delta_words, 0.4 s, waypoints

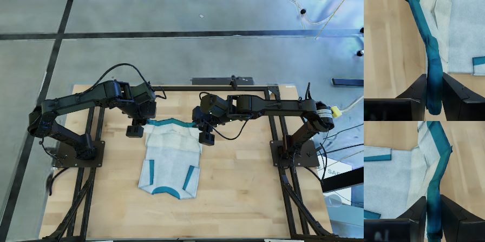R 63 819 358, -60 79 12, 10 -8 99, 12. L -136 826 378, 31 95 4, -10 8 -99, 12. Camera 1049, 1 91 41, 100 -1 0

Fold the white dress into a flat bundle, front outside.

R left 2 up 7 near 26 tipaway 3 close 12 L left 2 up 6 near 24 tipaway 3 tipright 1 close 12
